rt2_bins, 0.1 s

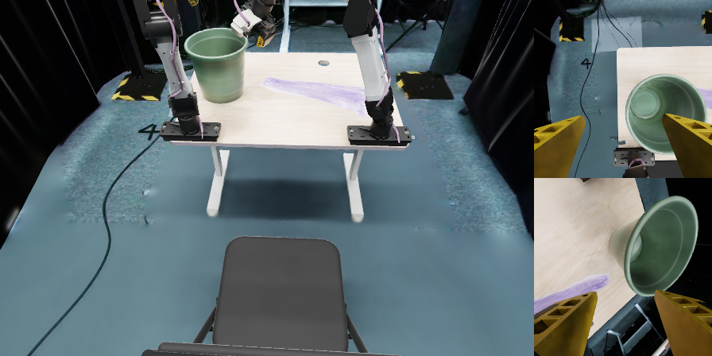R 204 115 885, 20 40 -89, 45 77 45, 72. L 282 357 954, 47 -1 -88, 1 -100 1, 94. Camera -835 -10 1383, 66 5 -75, 6 -100 -2

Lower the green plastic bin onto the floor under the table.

0 127 130 128 127 126 129 59 128 128 128 128 128 128 0
